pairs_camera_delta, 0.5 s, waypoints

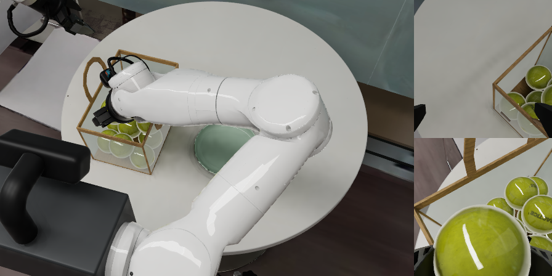R -219 -65 1141, -36 9 93, 77 -54 35, 63. L -313 -297 1206, 51 20 84, 48 74 -47, 87. Camera 1165, 1 -54 -84

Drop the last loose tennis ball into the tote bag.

R: position x=-11 y=-36 z=+61 rotation rx=+1.8 ry=-2.1 rz=-0.6 grip=-41 | L: position x=+0 y=+0 z=+0 rotation rx=+0.0 ry=+0.0 rz=+0.0 grip=+1
